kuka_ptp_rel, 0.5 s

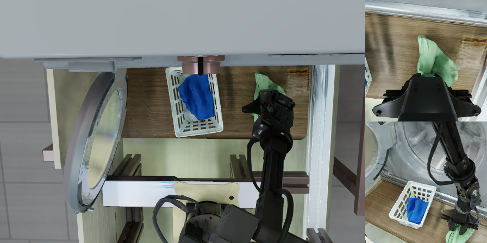R joints -26 27 38 3 27 -36, 230 -114 38, -4 0 -100, 12 -99 -1, 19. Camera 350 5 814, -20 6 -98, 0 -100 -6

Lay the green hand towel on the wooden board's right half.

PTP_REL {A1 0.03, A2 -0.09, A3 -0.12, A4 -0.03, A5 0.16, A6 0.07}
GRIP(0.0)
